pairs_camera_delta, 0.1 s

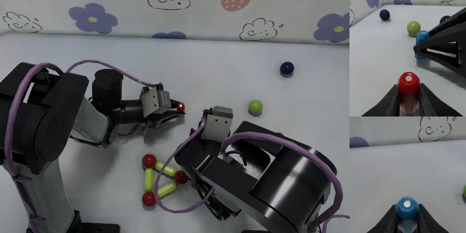R 99 -6 723, 19 -79 58, 98 18 -8, 18. L 10 -17 726, 96 -5 29, 15 94 -32, 18. Camera 721, -2 -33 -94

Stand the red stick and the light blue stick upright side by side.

R: position x=+5 y=+2 z=+0 rotation rx=+0.8 ry=+0.4 rz=+0.9 grip=-18 | L: position x=+0 y=+0 z=+0 rotation rx=+0.1 ry=+0.0 rz=+0.0 grip=-18
